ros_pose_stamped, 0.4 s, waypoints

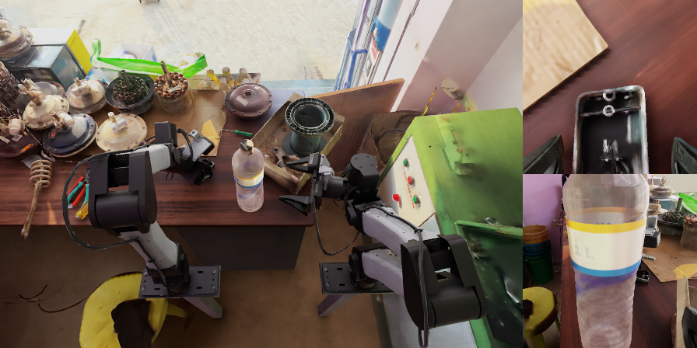R 204 -52 168, 24 97 -9, 97 -24 -1, 97. L 341 208 20, 39 -33 -86, -64 -76 1, 69. Camera -180 6 852, 51 1 -86, -2 -100 -2
right_pose: {position: {x: 0.2037, y: -0.0517, z: 0.1675}, orientation: {x: -0.584, y: -0.451, z: -0.529, w: 0.420}}
right_gripper: {position: 0.0974}
left_pose: {position: {x: 0.3415, y: 0.2079, z: 0.0203}, orientation: {x: 0.906, y: -0.330, z: 0.248, w: 0.094}}
left_gripper: {position: 0.0687}

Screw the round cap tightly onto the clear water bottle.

right_pose: {position: {x: 0.2036, y: -0.0517, z: 0.1674}, orientation: {x: -0.584, y: -0.451, z: -0.528, w: 0.420}}
right_gripper: {position: 0.0982}
left_pose: {position: {x: 0.3428, y: 0.2117, z: 0.0177}, orientation: {x: 0.912, y: -0.320, z: 0.243, w: 0.084}}
left_gripper: {position: 0.0700}
